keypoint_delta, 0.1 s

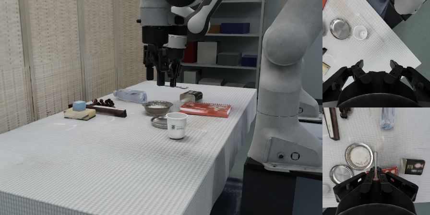R 54 276 1450, -6 100 1, 45 2 89, 8. L -17 175 950, -1 100 0, 36 0 -93, 85. Camera 399, 0 26 97, 100 0 0

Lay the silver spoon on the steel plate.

R492499462500501516493499502 L500500500499500504502500496
